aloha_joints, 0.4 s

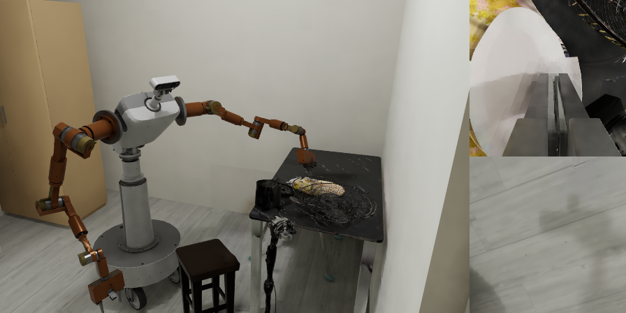R joints 116 -89 -68 -79 11 52 -8, 392 -428 -340, 12 0 -99, 1 -100 0, 84. L joints 33 26 -85 -74 -88 56 -1, 817 681 95, 49 -40 -77, -6 -90 43, 0. Base. Camera 1728 -1076 920, -61 71 -34, 76 65 0
[0.581, 0.447, -1.486, -1.299, -1.544, 0.984, -0.026, 0.00, 2.023, -1.553, -1.194, -1.370, 0.186, 0.912, -0.147, 1.00, 0.000, 0.000, 0.000]

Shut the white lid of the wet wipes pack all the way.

[0.588, 0.455, -1.481, -1.307, -1.535, 0.973, -0.032, 0.00, 2.023, -1.553, -1.194, -1.370, 0.186, 0.912, -0.147, 1.00, 0.000, 0.000, 0.000]
